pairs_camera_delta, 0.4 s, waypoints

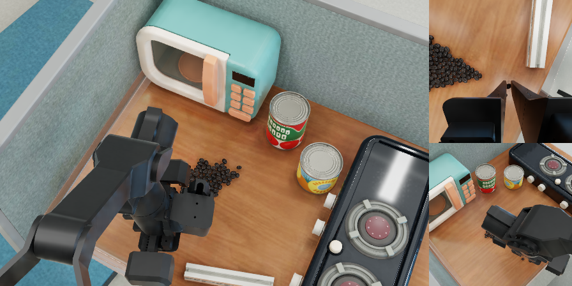R -65 147 870, 21 52 83, -13 85 -51, 6. Camera 853, 0 -51 -86

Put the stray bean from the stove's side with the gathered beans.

position x=-3 y=+11 z=+10 rotation rx=+0.2 ry=-0.3 rz=+0.0 grip=+13
